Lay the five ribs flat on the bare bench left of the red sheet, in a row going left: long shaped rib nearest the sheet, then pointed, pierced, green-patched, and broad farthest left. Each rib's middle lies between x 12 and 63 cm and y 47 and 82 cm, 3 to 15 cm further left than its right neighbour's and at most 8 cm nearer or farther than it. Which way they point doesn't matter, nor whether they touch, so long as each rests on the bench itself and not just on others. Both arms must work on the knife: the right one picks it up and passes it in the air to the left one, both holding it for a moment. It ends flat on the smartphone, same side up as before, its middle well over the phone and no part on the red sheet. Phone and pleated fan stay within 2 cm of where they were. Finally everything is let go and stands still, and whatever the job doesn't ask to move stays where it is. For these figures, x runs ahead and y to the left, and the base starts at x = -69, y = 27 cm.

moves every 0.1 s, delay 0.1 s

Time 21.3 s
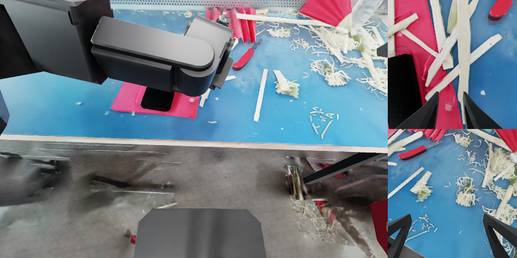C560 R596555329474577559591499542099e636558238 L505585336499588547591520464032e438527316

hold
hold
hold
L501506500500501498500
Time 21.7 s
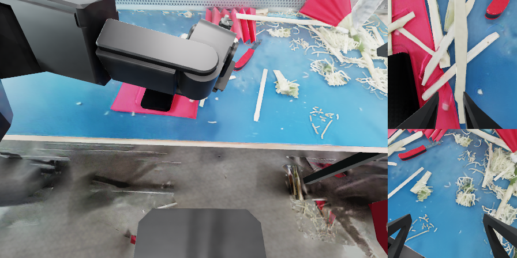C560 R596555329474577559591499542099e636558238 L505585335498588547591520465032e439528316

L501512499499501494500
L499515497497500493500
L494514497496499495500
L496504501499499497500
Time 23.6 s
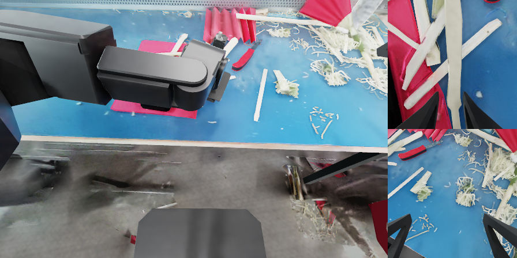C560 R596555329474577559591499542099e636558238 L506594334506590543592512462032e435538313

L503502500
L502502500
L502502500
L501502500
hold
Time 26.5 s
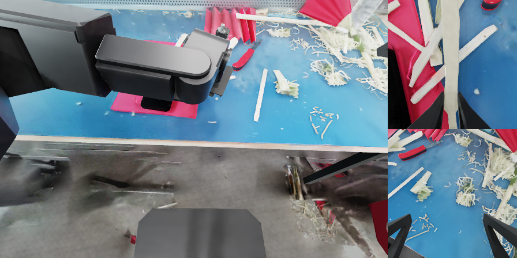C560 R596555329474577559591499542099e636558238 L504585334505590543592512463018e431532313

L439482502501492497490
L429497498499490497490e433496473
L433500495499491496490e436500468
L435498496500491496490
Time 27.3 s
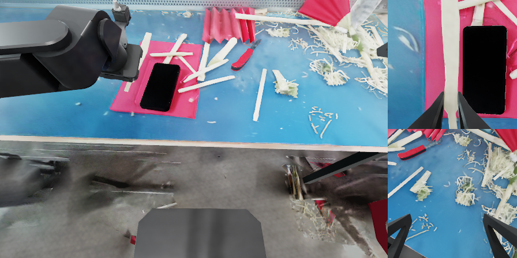C560 R596555329474577559591499542099e636558238 L453581335502590543599505487018e388528288

L434501498500490497490
L446512499500490497490
L456523501500490498490
L474531498498494499490
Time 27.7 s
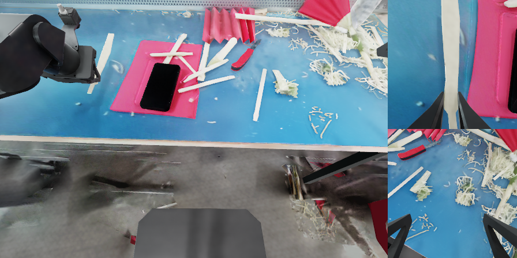C560 R596555329473577559591499542099e636558238 L433585335501590544600501497018e376530272

L485530499499497500490e497518490
L492521499e499515494
L494515500
L497505501
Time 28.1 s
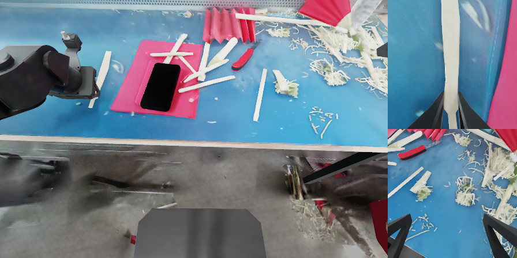C560 R596555329474577559591499542099e636558238 L430595334500591542600500499018e375535268

L498500502
hold
hold
hold
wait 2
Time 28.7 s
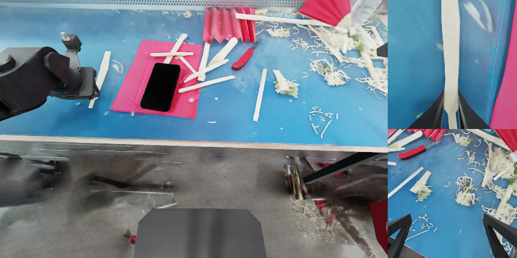C560 R596555329474577559591499542099e636558238 L430595334500590543600500500018e375535268

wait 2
L499499500500500500514
L499499500500500500514
L499490500500500500512
L499481500
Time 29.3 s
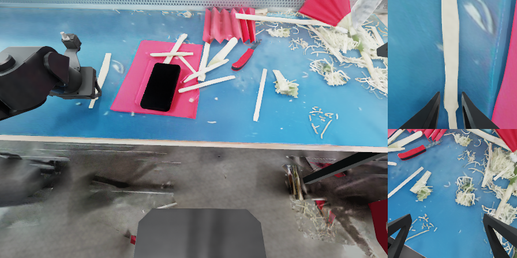C560 R596555329474577559591499542099e636558238 L430595334500591542600500500030e375534268

L511463504501508500500
L523450506502515500500
L543463510503520500500
L561485511502524500500
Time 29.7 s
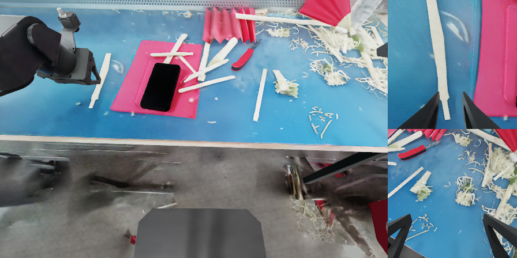C560 R596555329473577559591499542099e636558238 L437579337506590544599500484030e377531273

L575500510499527500500
L570503512499525501500e535512544
L564499516500523501500e536510541
L565501515499522500500
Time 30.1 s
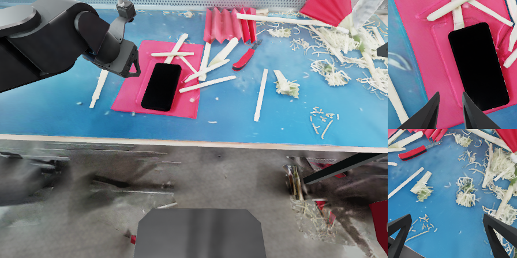C560 R596555329474577559591499542099e636558238 L467581340522591536585500447030e389533287

L561502516500521500500
L555506515500519501500
L542512512499515502500
L534512510499512502500
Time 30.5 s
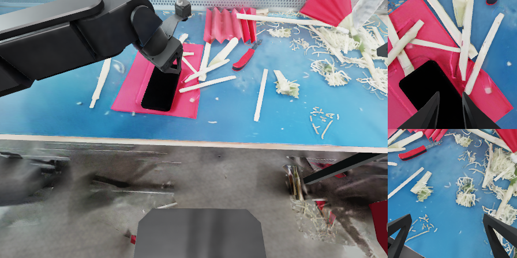C560 R596555329474577559591499542099e636558238 L491583344532591528566500424030e402536300

L520510508500505501500
L513508506
L505505501
L502503500
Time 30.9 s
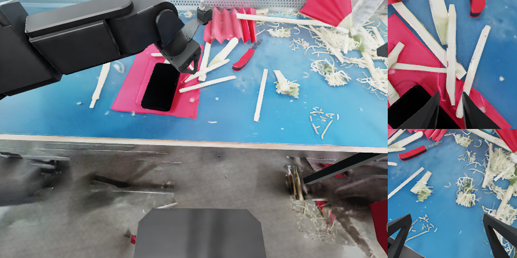C560 R596555329474577559591499542099e636558238 L498585347534590526562500422030e409537304

L499502500
L498503500
L499503499
L499502499
hold
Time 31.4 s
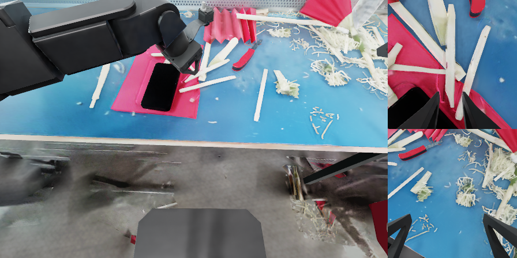C560 R596555329474577559591499542099e636558238 L497586346533591526562500421030e410537304

hold
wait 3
L500505501
L500511502
L500517502
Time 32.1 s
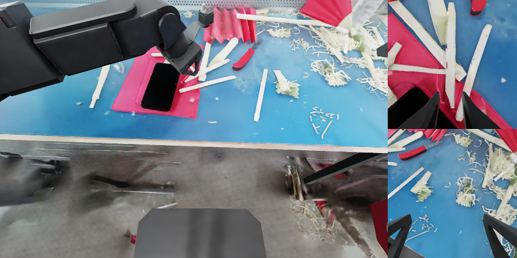C560 R596555329474577559591499542099e636558238 L497586347533590527562501421030e410537304

L500519501
L501518497
L501514497
L501508498
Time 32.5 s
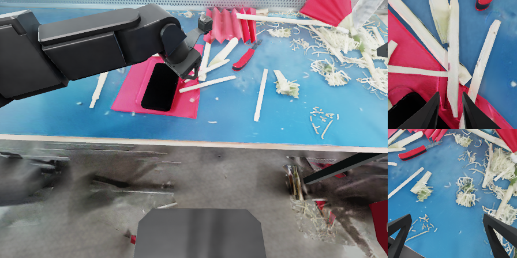C560 R596555329474577559591499542099e636558238 L497591348533591527562501422030e410539304

L501505499
L501504498
L501504499
L501504498
L501504498
L501503499
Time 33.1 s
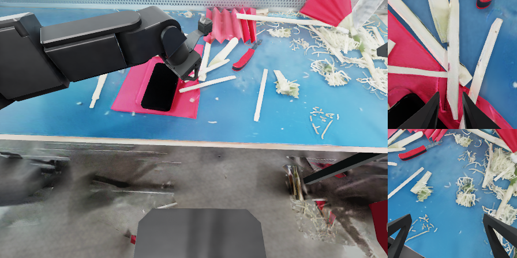C560 R596555329474577559591499542099e636558238 L497592347533591527562501422030e410539304

L501502500
hold
hold
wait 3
L500500500500500500469
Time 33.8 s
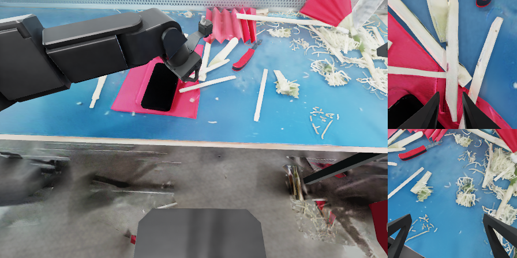C560 R596555329474577559591499542099e636558238 L497593347533591526562500422030e411540304

L500500499500500500469
L500500500500500500484
L500500500500500500486
L500500500500500500486
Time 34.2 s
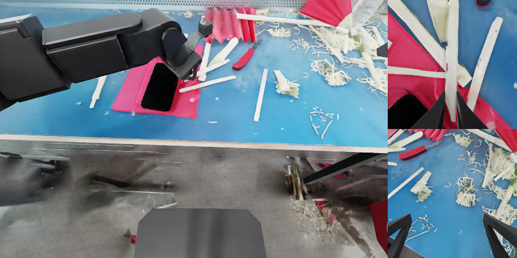C560 R596555329474577559591499542099e636558238 L497593347533591526562500422014e410539304

L500500500500500500486
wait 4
L499491499
L499482499
L487468499501497500490
L475457498502493499490
L453464496504486498490
L438481492504482498490
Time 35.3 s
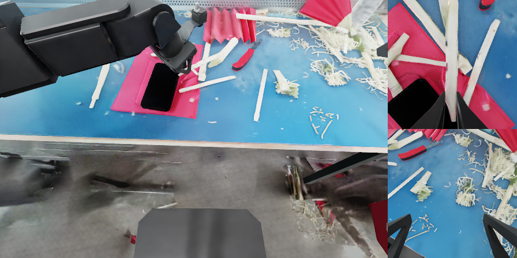C560 R596555328474577559591499542099e636558238 L489582347529590531571501430014e403536299

L433493486503482498490
L436497484502481498490
L437495486503481499490
L438493487504481499490
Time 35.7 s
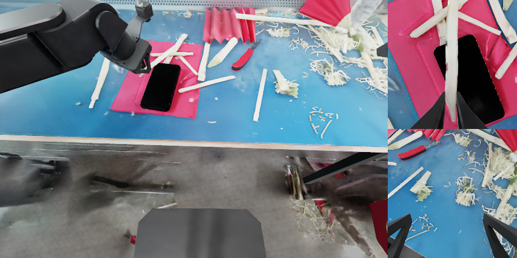C560 R596555329474577559591499542099e636558238 L461582342520590539588501453014e386534285

L435494488503480499490e466501453
L436495487503481499490e470500452
L437496488503480498490
L437496488503481499490
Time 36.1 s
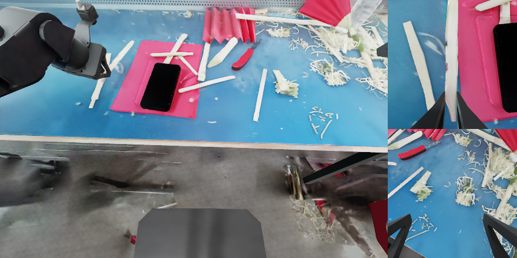C560 R596555329474577559591499542099e636558238 L436582339508588547598501480014e375534269

L449507490502483499490
L461518492502485499490
L479526494500493499490
L488526497
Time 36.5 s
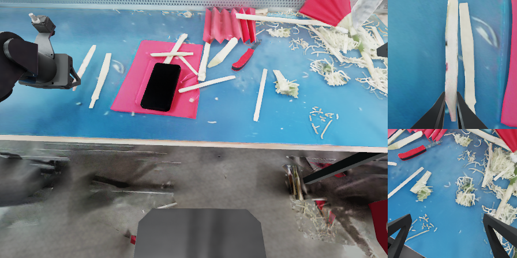C560 R596555329474577559591499542099e636558238 L421589335501586550600500497014e370533259

L490517500
L493512500
L497505500e500506498
L497502500e500505497
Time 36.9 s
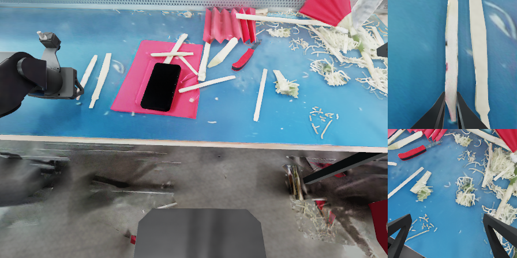C560 R596555329474577559591499542099e636558238 L419595335500587550600500499014e370535258

L498497502
L498497503
L499497502
L499496502
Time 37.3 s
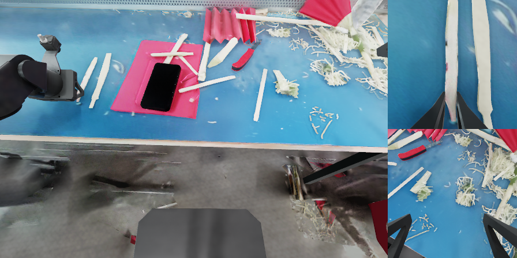C560 R596555329474577559591499542099e636558238 L418595335500587550600500499014e370536257

L499497502
L500498501
hold
hold
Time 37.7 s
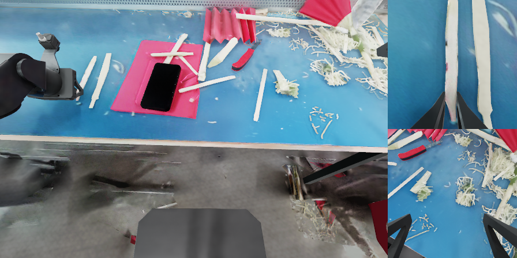C560 R596555329474577559591499542099e636558238 L418594335500586551600500499014e370536257

hold
L500499500500500500517
L500499500500500500517
L500489501500500500515
L500480501
L511463504502507501500
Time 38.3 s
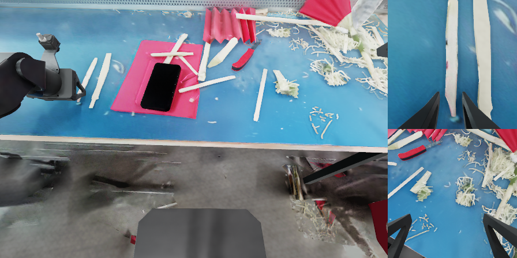C560 R596555329474577559591499542099e636558238 L418593335500588548600500500030e370535258

L525452505502514501500
L545465507501519500500
L561484509501522501500
L576500507498525500500
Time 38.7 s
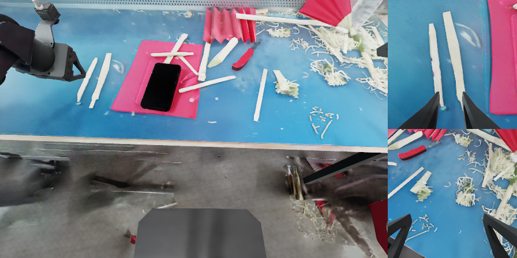C560 R595555329473577559591499542099e636558238 L432579338509587548597502477030e373534264

L576503505497526500500e528519545
L569500508498523501500e531516544
L567501510498521501500
L567498512500522501500
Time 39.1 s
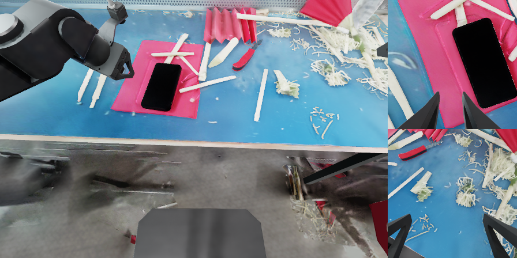C560 R596555329474577559591499542099e636558238 L463580340525589539582501443030e385540281

L566501510498523501500
L565504510497522502500
L565504511497521502500
L561508510497520502500
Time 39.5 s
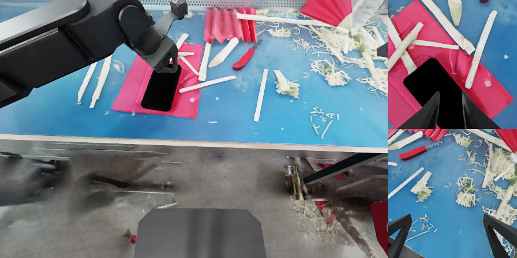C560 R596555329474577559591499542099e636558238 L492580343536589527558502418030e402541297

L554512511498518502500
L541515510498513502500
L533515509497510502500e533492518
L521512506498505502500e523492512
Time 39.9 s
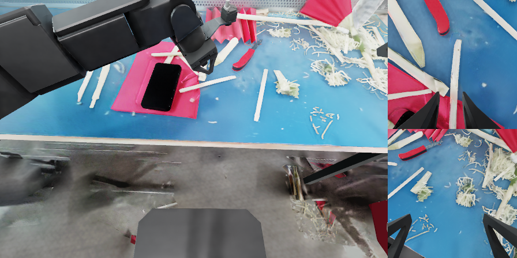C560 R596555329474577559591499542099e636558238 L511584344540590516537500407030e418541307

L512509507
L504506502
L500505501
L498503501
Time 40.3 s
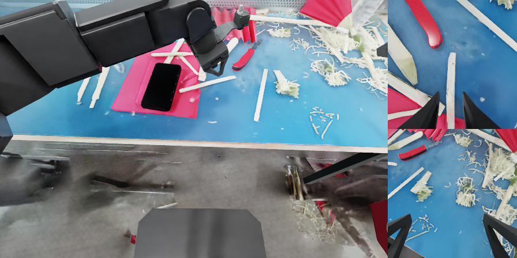C560 R596555329474577559591499542099e636558238 L515585346539591515536500407030e423540310

L498503500
L498503500
L499502500
hold
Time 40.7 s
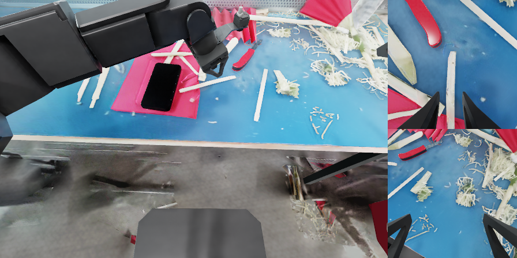C560 R596555329474577559591499542099e636558238 L515586345539591515536500407030e423540310

hold
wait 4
L500508500
L501516500
L501522499
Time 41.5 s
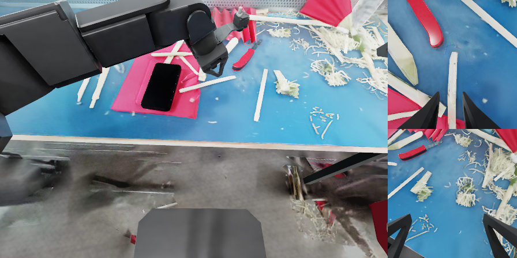C560 R596555329474577559591499542099e636558238 L514587347539591517537502407030e423541310

L502526496
L502522495
L502516495
L502508497
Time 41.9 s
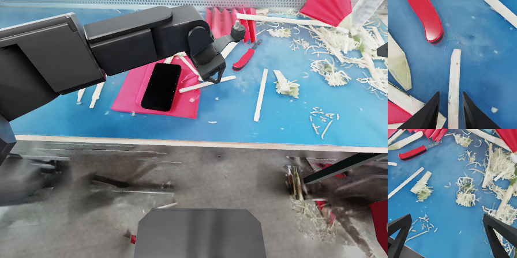C560 R596555329474577559591499542099e636558238 L514594347538591517537502407030e424543309

L502505496
L502504496
L502504496
L502504496
L502504496
L502503497
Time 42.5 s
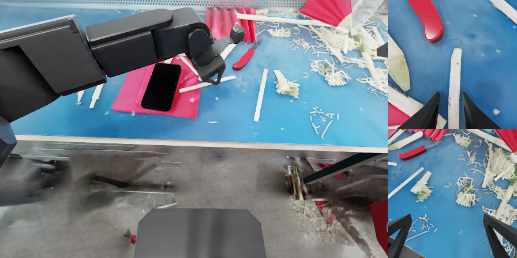C560 R596555329474577559591499542099e636558238 L514595347538591516537501407030e424543309

L502501498
hold
L501501499
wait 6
L501501499500500500469
L501501499500500500469
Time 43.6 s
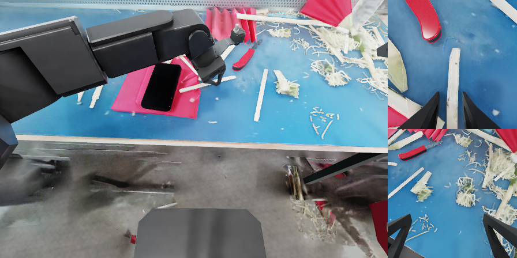C560 R596555329474577559591499542099e636558238 L515595346539591515535501406017e424544309

L498501501500499500483
L497501502500499500486
L497501502500499500486
L497501502500499500486
L497500502
L497500501
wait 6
L499491500
L499481501
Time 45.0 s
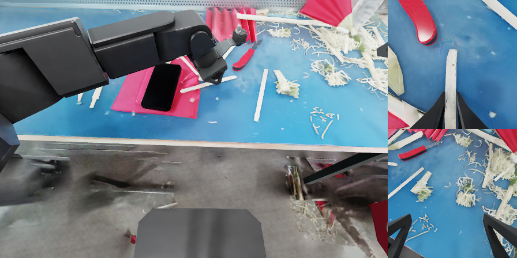C560 R596555329474577559591499542099e636558238 L516595346539591516536501407015e423543309

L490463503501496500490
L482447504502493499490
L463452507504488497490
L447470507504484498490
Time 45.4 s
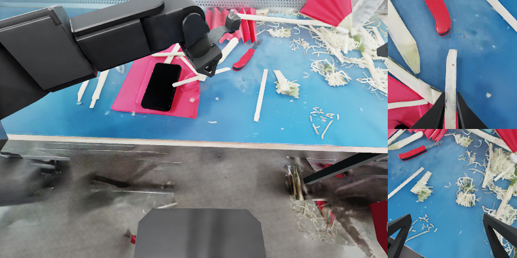C560 R596555329474577559591499542099e636558238 L507583348536591520548500412015e416540306

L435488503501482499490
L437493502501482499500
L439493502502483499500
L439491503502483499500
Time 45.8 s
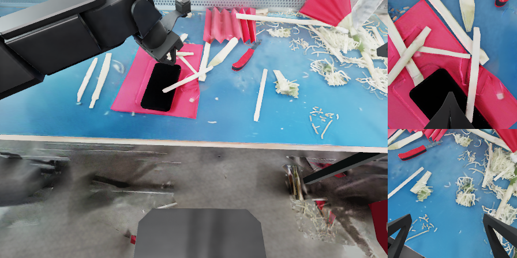C560 R596555329474577559591499542099e636558238 L479582350528591529571501430000e400538297

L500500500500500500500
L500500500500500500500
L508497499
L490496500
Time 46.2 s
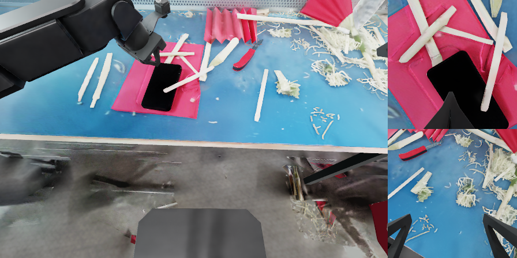C560 R596555328474577559591499541099e636558238 L473584350526592530575500434000e395538293

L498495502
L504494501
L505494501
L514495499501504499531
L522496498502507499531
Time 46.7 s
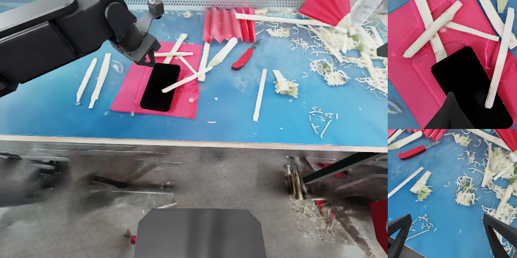C560 R596555329474577559591499542099e636558238 L471584350525592530576501435007e395539293

L540497495502512498523
L551499493502515498505
L550501492501514499500
L541501495501512500500
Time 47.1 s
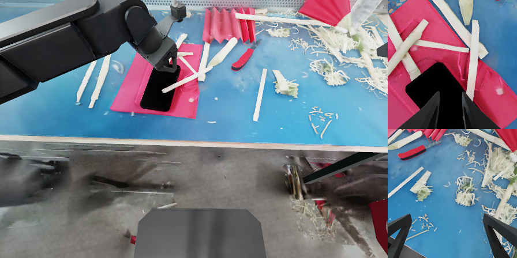C560 R596555329474577559591499542099e636558238 L488584346533591526563499422030e401540297

L526499499502506500500
L518498502
L510498501e508493507
L506498500e505492505
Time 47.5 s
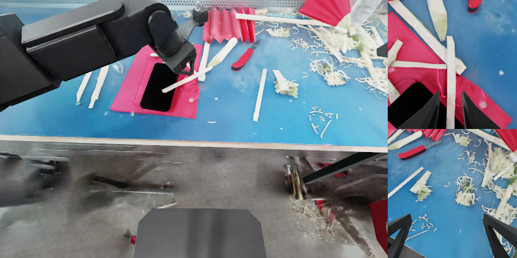C560 R596555329474577559591499542099e636558238 L496585345535590525559500419030e407541301

L501497501
L502497501
L502497500
L501497500
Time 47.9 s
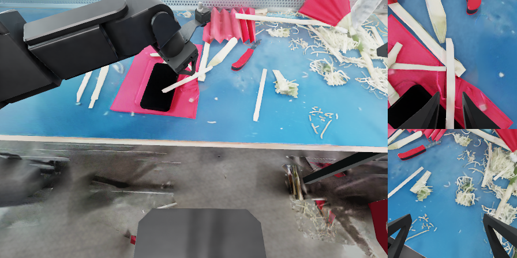C560 R596555329474577559591499542099e636558238 L496585346534590526559501419030e407540302

L501498501
L501499500
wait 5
L501508499
L501516499
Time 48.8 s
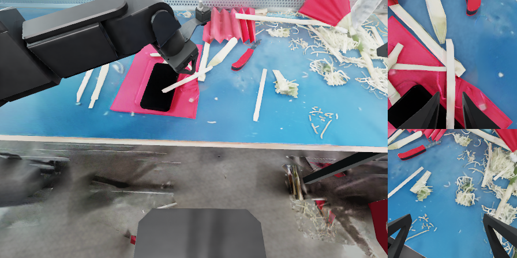C560 R596555329474577559591499542099e636558238 L496584346535590526559501419030e407540302

L500522499
L498526498
L498522498
L499516499
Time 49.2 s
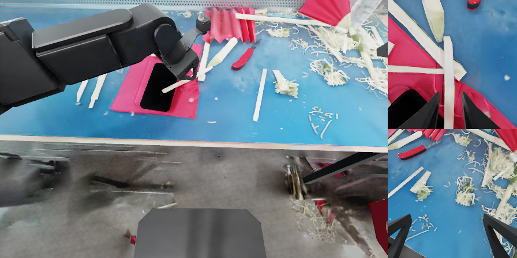C560 R596555329474577559591499542099e636558238 L496591345535590526559500419030e408542302

L499509500
L499506499
L499504499
L499504500
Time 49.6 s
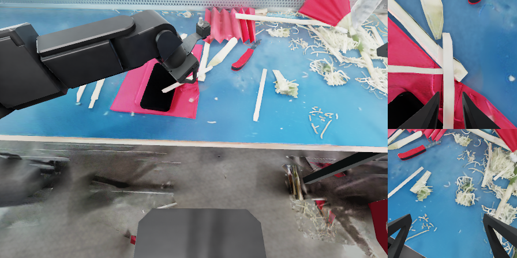C560 R596555329474577559591499542099e636558238 L496592346535590526559500419030e408543302

L499504500
L499503499
hold
hold
